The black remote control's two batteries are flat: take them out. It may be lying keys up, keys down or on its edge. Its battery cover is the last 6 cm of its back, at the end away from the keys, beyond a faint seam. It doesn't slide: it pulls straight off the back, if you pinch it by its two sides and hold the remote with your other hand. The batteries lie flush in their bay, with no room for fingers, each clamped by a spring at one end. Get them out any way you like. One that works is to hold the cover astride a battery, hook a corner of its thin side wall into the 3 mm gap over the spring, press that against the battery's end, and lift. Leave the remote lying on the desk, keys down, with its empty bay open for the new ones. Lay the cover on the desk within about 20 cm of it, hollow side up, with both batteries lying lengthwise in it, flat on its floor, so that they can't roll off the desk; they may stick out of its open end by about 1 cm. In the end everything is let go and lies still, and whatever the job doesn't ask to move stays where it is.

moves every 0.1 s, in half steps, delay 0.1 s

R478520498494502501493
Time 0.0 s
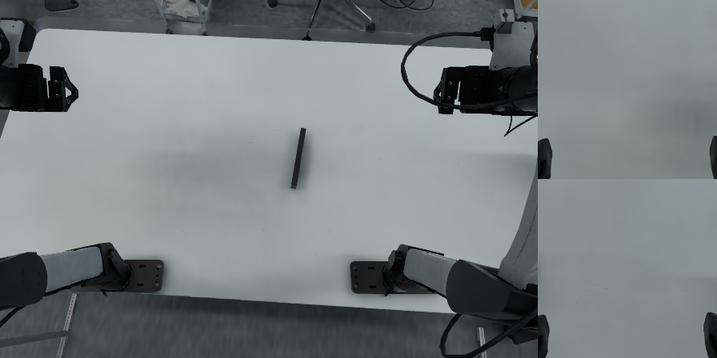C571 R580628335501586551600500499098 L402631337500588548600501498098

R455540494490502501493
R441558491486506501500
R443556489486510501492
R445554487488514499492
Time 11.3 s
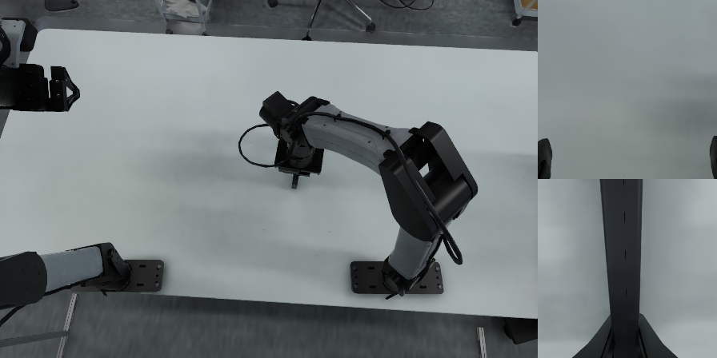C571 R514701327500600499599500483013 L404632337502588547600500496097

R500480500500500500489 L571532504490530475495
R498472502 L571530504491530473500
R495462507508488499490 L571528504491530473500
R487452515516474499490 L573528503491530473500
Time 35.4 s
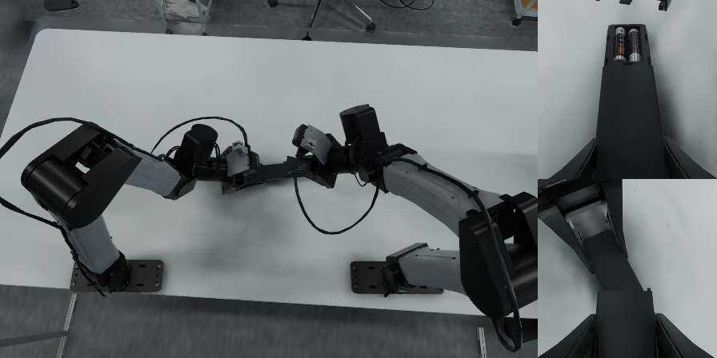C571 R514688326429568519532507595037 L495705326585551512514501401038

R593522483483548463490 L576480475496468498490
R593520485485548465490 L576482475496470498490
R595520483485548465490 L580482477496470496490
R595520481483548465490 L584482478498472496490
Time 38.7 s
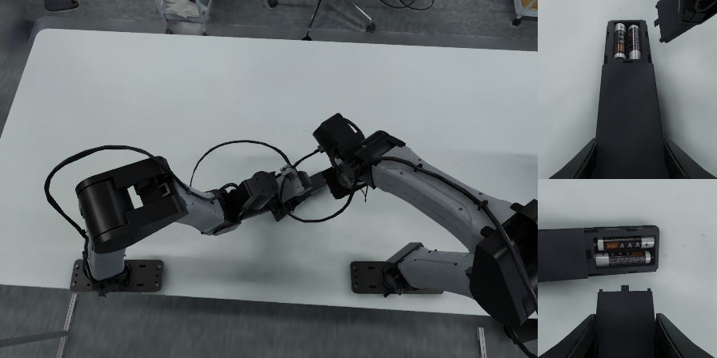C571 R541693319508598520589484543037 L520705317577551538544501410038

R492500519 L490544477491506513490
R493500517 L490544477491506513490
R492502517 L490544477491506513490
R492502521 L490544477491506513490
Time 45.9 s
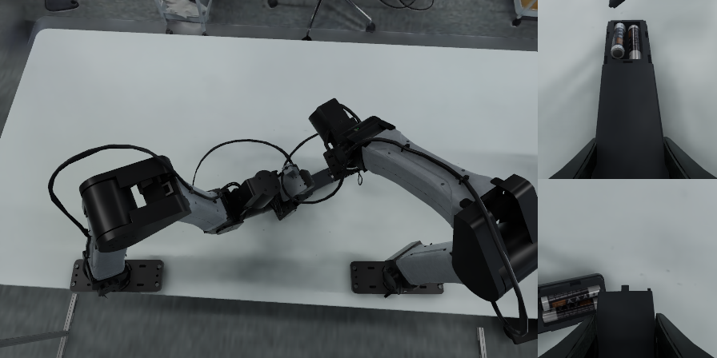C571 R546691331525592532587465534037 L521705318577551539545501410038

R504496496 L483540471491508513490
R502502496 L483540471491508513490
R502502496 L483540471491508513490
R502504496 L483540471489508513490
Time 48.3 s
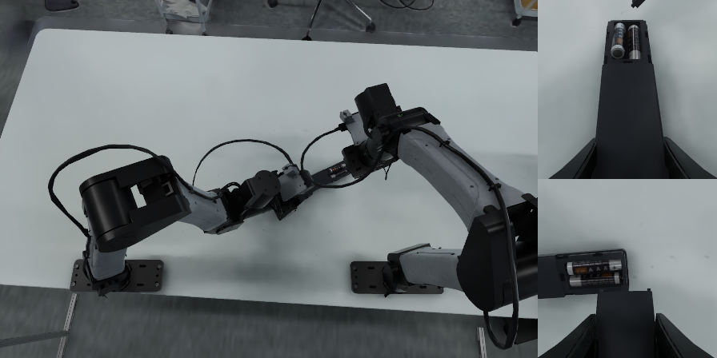C571 R547691326489599512592505539037 L521705318577551539545501410038

R471516493488486527490 L483540471491506513490
R477518494490490521490 L483540471491508513490
R482514496491492515490 L483542471491508513490
R484508497495494511490 L483540471491508513490
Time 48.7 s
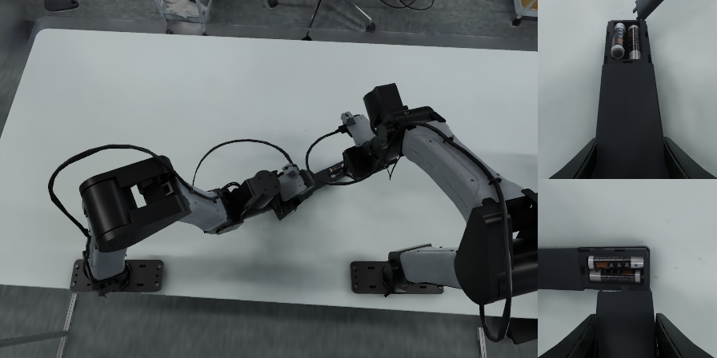C571 R545692325478597506589517543037 L521705318577551539545501410038

R486506499497496508490 L483540471489508513490
R488506501497498506490 L483540471489508513490
R490506501497498506490 L483540471489508513490
R492504501 L483540471491506513490
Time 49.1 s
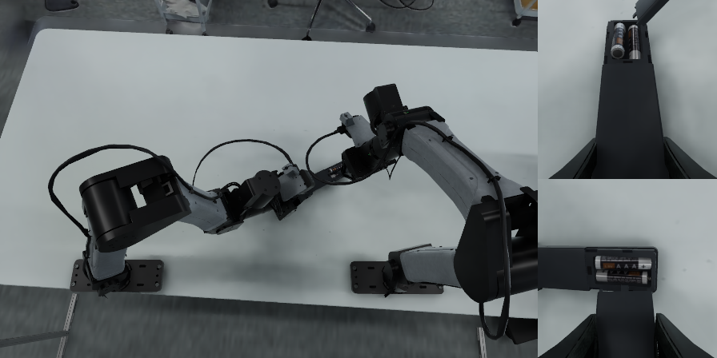C571 R544692325476597505588520544037 L521705318577551539545501410038

R494502503 L483540471491506513490
R496500502 L483540471491508513490
L483540471491508513490
L483540471491508513490
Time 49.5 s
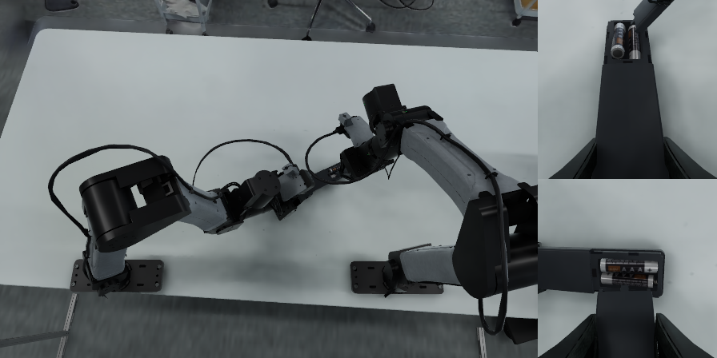C571 R543693325474596503587522544037 L521705318577551539545501410038

L483540471489508513490
R503502506502500498490 L483540471489508513490
R503506510504500496490 L483540471489508513490
R505508510 L483540471491506513490
R504510504500500496490 L483540471491506513490
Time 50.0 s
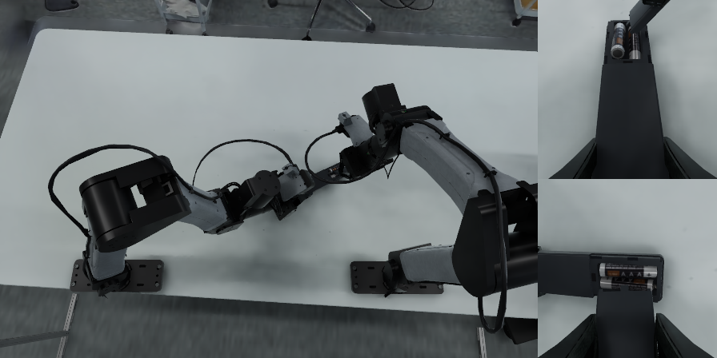C571 R543693326474596504587522544037 L521705318577551539545501410038

R506510501 L483542471491508513490
R506512499 L483540471491508513490
R506510499498500496490 L483540471491508513490
R506510497 L483540471489508513490
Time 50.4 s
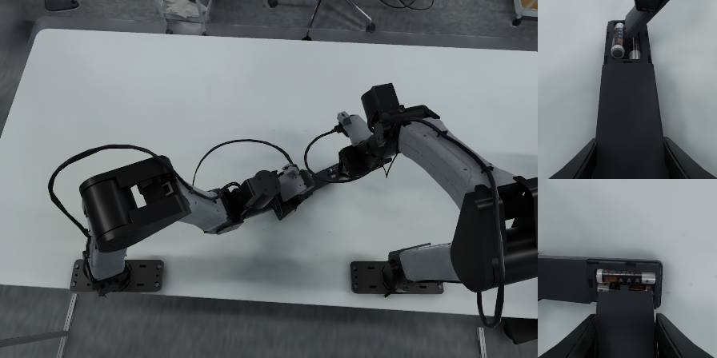C571 R543694326474596504587522544037 L521705318577551539545501410038

R506512497496500496490 L483540471489508513490
R504510498 L483540471489508513490
R504508500 L483540471491506513490
R504508498 L483540471491506513490
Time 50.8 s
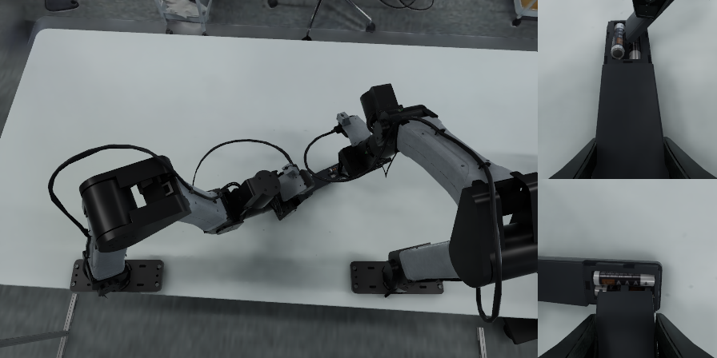C571 R543696326474596503587522544037 L521705318577551539545501410038

R504506496 L483540471491508513490
R506504495 L483542471491508513490
R506504495 L483542471491508513490
R504504496 L483542471489508513490
R504504496 L483542471489508513490
R504504496 L483540471489508513490
R500500500500500500490 L483540471491506513490
L483540471491506513490
L483540471491508513490
L483540471491508513490
R504498496 L483542471491508513490
R505496493498500498490 L483542471489508513490
R505496493 L483540469489508513490
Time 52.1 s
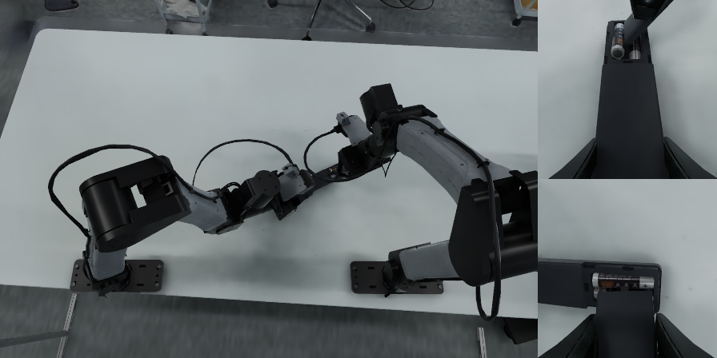C571 R543696326474597503587522544037 L521705318577551539545501410038

R502494498 L483540471489508513490
R502494502 L483540471491506513490
R500496502 L483540471491508513490
R500498502 L483540471491508513490
L483540471491508513490
R500500502 L483540471489508513490
R500502500 L483542471489508513490
L483540471489508513490
R500502500498500498490 L483540471491506513490
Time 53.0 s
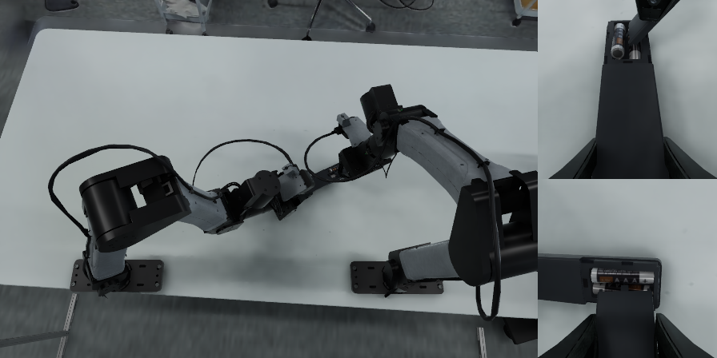C571 R543696326475597502587522544037 L521705318577551539545501410038

L483540471491506513490
R500502502 L483540471491508513490
R500502504 L483540471491508513490
L483540471491508513490
R500500500 L483540471489508513490
L483540471489508513490
L483540471489508513490
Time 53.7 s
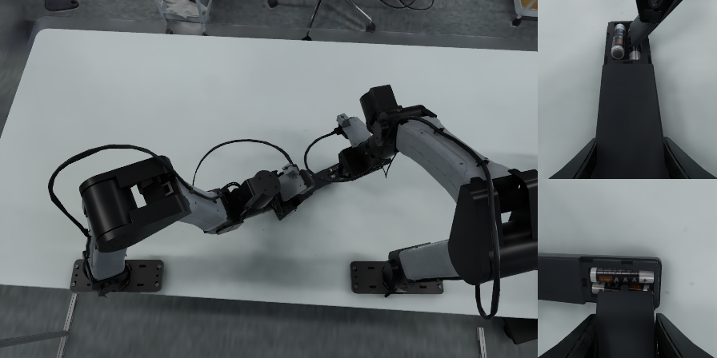C571 R543697326475597501587522544037 L521705318577551539545501410038

L483540471491506513490
R484492495499498510490 L483540471491506513490
R469488489496496518490 L483540471491508513490
R456482484494494525490 L483540471491508513490
R446478479493492533490 L483542471491508513490
R444478479493492533490 L483540471489508513490
R435474474489492537490 L485542471489508513490
R429470470490490541490 L483544471489508515490
R425468469488488543490 L483544471489506515490
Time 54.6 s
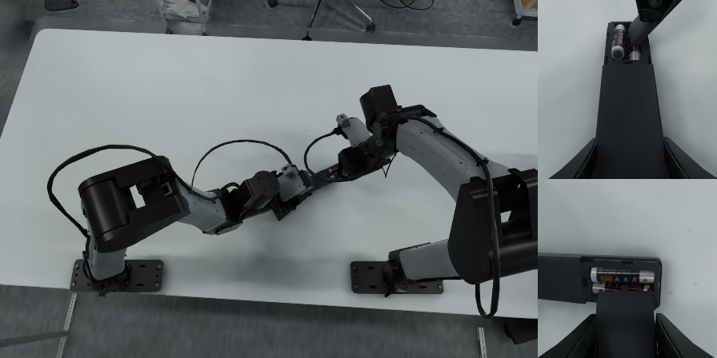C571 R543697325474596501587523544037 L520705318577551539545501410038

R423468469488488545490 L485544471489506515490
R423466471490488545490 L485544471489508515490
R425464471490488545490 L485544473491508513490
R423460473492488545490 L487544473491508513490
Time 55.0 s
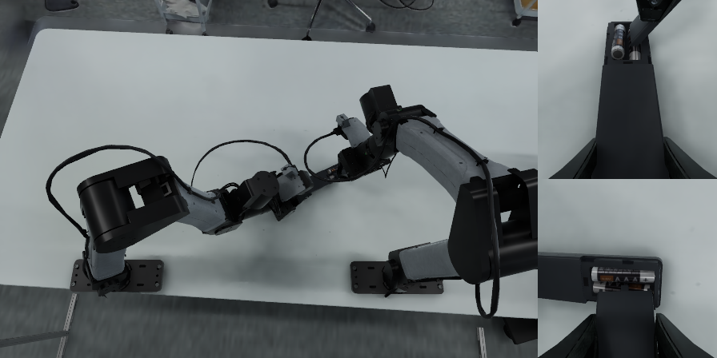C571 R543696325473596500587524544037 L520705318577551539545501410038

R423456473494488545490 L487544473489508513490
R423454473494488545490 L487544473489506513490
R423452473496488545490 L487544473489506513490
R423450473496488547490 L487544473491508515490
R423446471496488547490 L487544473491508513490
R425446471496488547490 L487544473491508513490
R425446471496488547490 L487544473489506513490
R423448473496488547490 L487544473489506513490
R423450473496488545490 L487544473489508513490
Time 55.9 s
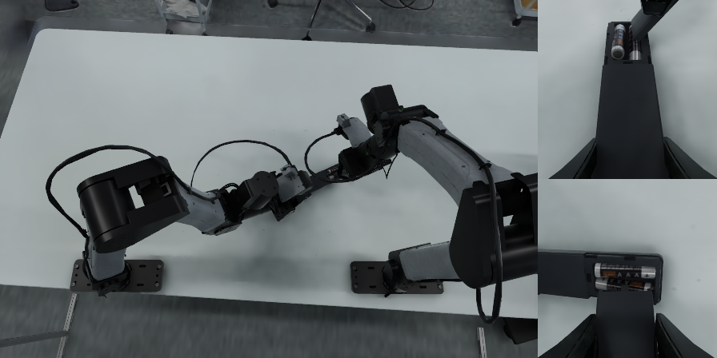C571 R543695325473596501586524544037 L520705318577551539544501410038

R423452473496488545490 L487544473489508515490
R423454473496488545490 L487544473489508515490
R423454475496488545490 L487544473491506513490
R425456475496488545490 L488544475491506513490
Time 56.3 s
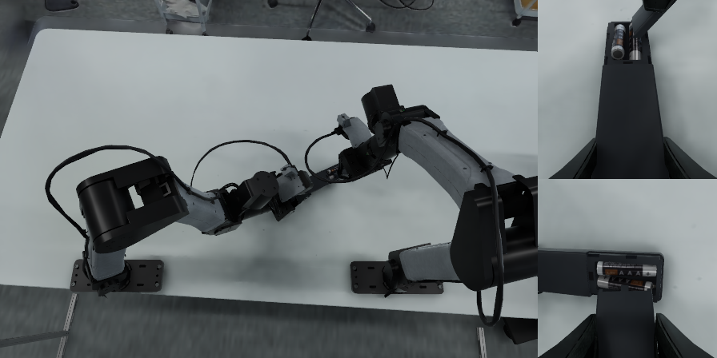C571 R542694324472596501586525544037 L520705317577551539544501410038

R425458475494488545490 L487544473491508513490
R425460475494488543490 L487544473491508513490
R446470483497492532490 L487544473491508513490
R467480489498496520490 L487544473489508513490
R484488495501498510490 L487544473489508513490
R496494502502500504490 L489544473489508513490
R503498506502500500490 L488544475491506513490
R509498507504502496490 L488544475491506513490
R511498511505502493490 L487544473491508513490
R507492507506500495490 L487544473491508513490
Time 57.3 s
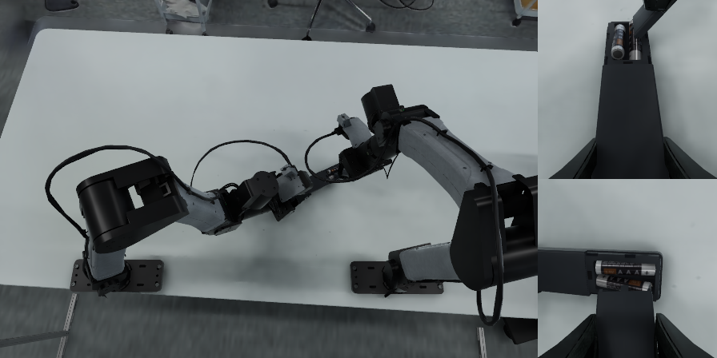C571 R543695324473596501587524544037 L520705317577551539545501410038

R500490504504500500490 L487544473491508513490
R496484502506500503490 L487544473489508513490
R496478500507500505490 L487544473489506513490
R495468494509500505490 L487544473489506513490
R495460492511498505490 L489544473491508513490
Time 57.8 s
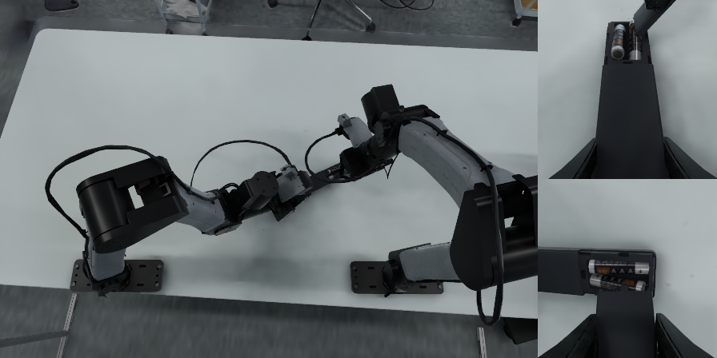C571 R544695324475597501587522544037 L520705317577551539545501410038

R494462497511500507490 L487544473491508513490
R494472501511500505490 L487544473491508513490
R494480503509500505490 L487544473489508513490
R494482503507500505490 L487544473489508513490
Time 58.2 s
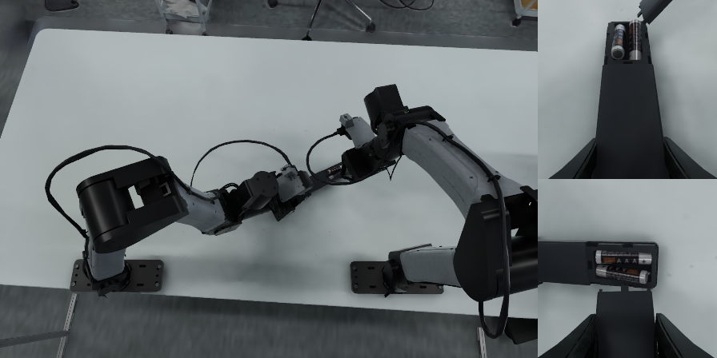C571 R544692323475597503587522544037 L520705317577551539545501410038

R494482503507500505490 L487544473489508513490
R494482503507500505490 L488544475491506513490
R494484503507500505490 L488544475491506513490
R494490501 L488544475491508513490
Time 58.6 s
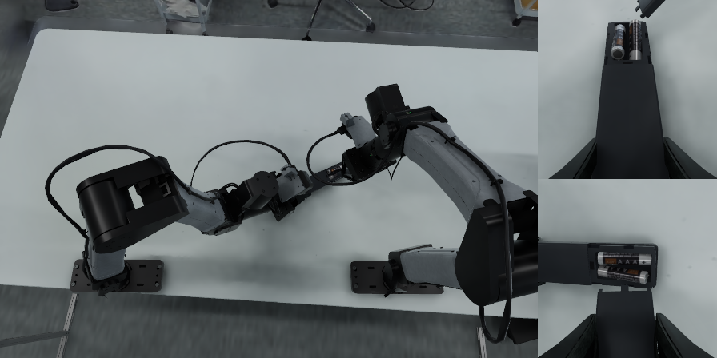C571 R544691324474596505587521545037 L520705317577551539545501410038

R494496499 L487544473491508513490
R496500498 L487544473491508513490
L487544473489508513490
L487544473489508513490
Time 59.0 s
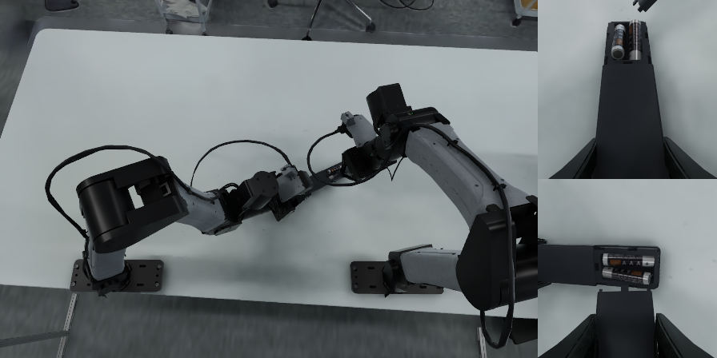C571 R543690324472596506586522545037 L520705317577551539545501410038

L489544473489508513490
L488544475491506513490
L488544475491506513490
R496480500492508501490 L490536479489506515490
R492460503486518501490 L493526485490504517490
R484460520482528504490 L495518488493504513507
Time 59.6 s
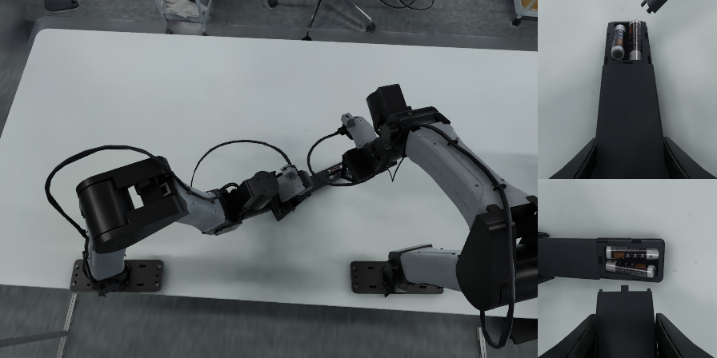C571 R543689322473596502587524543037 L520705318576552538545501410038

R479476532480536506490 L495512492495502509500
R476496524472540507490 L497506494498502504525
R476500520470542507490 L500498498498500502525
R474496522472542507490 L501480494498502502526
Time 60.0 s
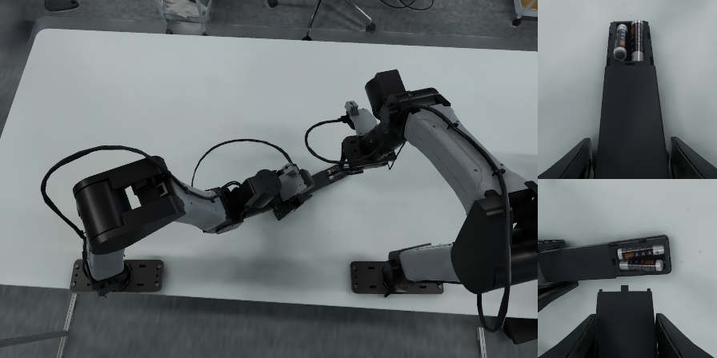C571 R541685324470595496592530524037 L520705318575554539546501411055

R474496524472542507490 L503458492498506502513
R474498522470542507490 L507428489500506500506
R474498522470544507490 L513400493502508496500
R474498522470544507490 L524382498505508489500
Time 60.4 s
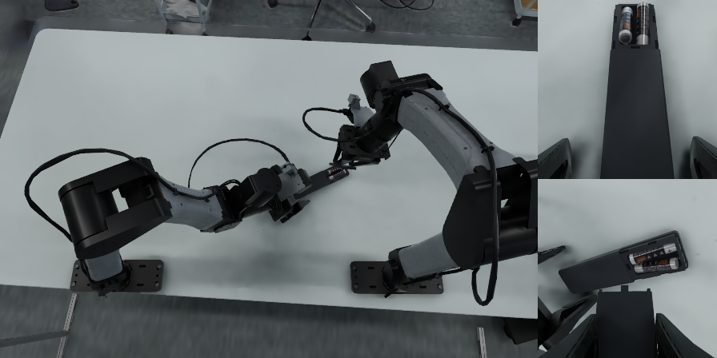C571 R538684326466593488594534500037 L516705317569562537547501412074

R474498522470544505490 L539360504510508481500
R474498522468544505490 L545358508512508475500
R476500522468544505490 L543370506512508475500
R476500522470544507490 L532398517513510471494
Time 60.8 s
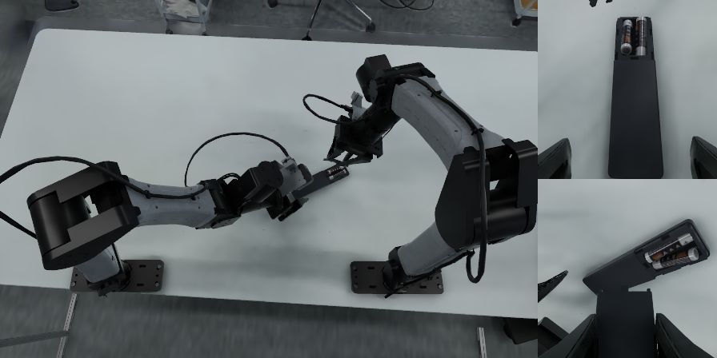C571 R534684328460590481590535475037 L515697316568564537547501412074

R476500522469542507490 L523414528515514464494
R476498522469544507490 L511426537517516462494
R476500526469544507490 L499450530513520469500
R478500524469544507490 L500462522511524471500
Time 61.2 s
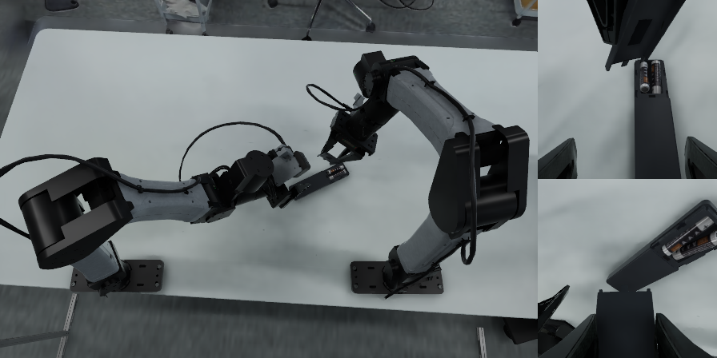C571 R531684330453585477582532452037 L516690323575551541547501412067

R478500524466544505490 L502470520512526473500
R478500522466544505490 L502476518512526473495
R478500524466546505490 L502474518512526473495
R480500524468544505490 L501474514512526475495
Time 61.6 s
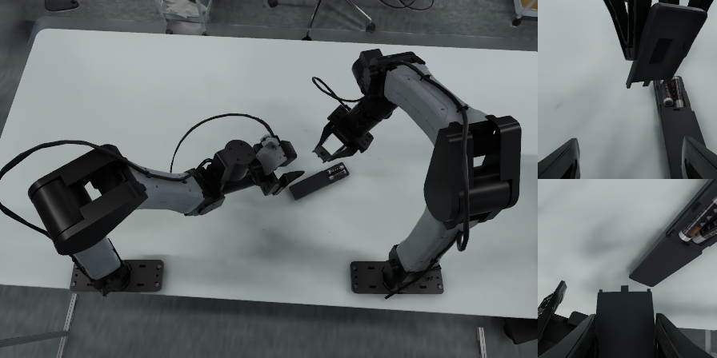C571 R527683332446580474569525432037 L513690330583539540544500410063

R482502526470538505490 L503472510510526477500
R484502526476532504490 L506470503510526479500
R490504523484522503490 L510466495508522483500
R488504521484524503490 L513466489509520487500
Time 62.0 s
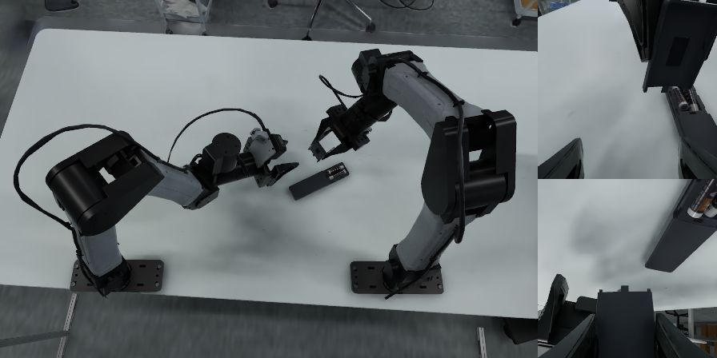C571 R525683333440575473556515418037 L511691334588531537539498408059

R486504523480528504490 L515462489509516489500
R488506523480528504490 L515462491509514491500
R488508521476530504490 L513462493509512491500
R486508521474532504490 L514462495509512491500
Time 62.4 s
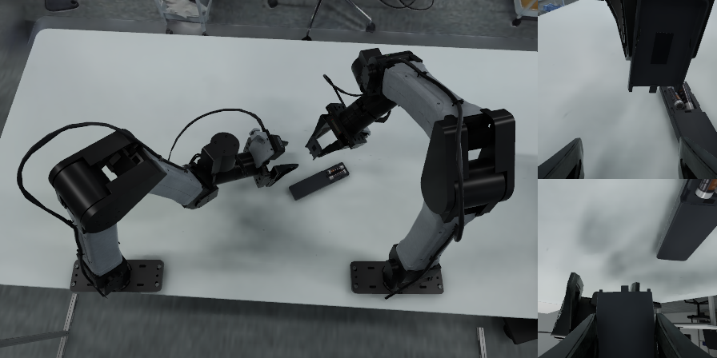C571 R523682335436572475545510411037 L511691334589530534537497407059

R488508517474530504490 L512464497507510491500
R493510513480522502490 L510466499507506491500
R497512508486512501490 L510468503507504493500
R501516506490508501490 L508472503505502493500
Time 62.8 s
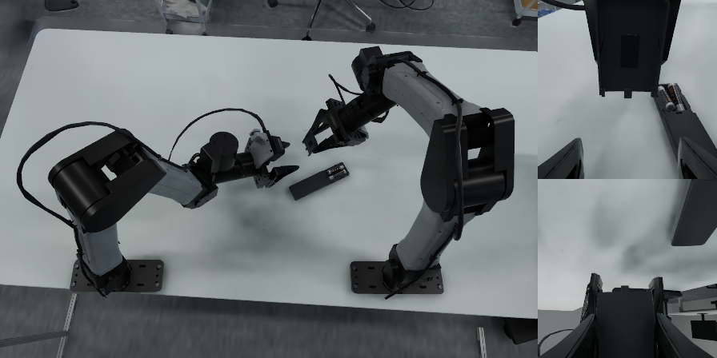C571 R521681337431569477534503406037 L512690332591528531532498405059

R501516506494504501490 L507476505504500496500
R503516506494504501490 L502484504
R502518504494502499490 L502492504
R502516504
